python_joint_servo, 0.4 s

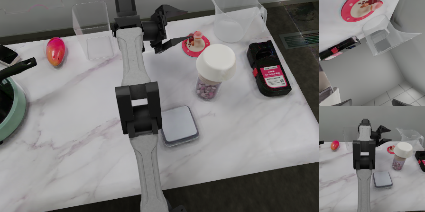R joints -20 147 141 -49 67 -97, 459 -354 203, -12 -94 -32, 84 -26 47, 73. Camera -7 -1 804, 39 -22 -89, -49 -87 0
arm.servo_j([-0.352, 2.571, 2.463, -0.864, 1.177, -1.686])
arm.gripper.move(0.073)

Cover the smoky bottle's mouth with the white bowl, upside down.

finish()
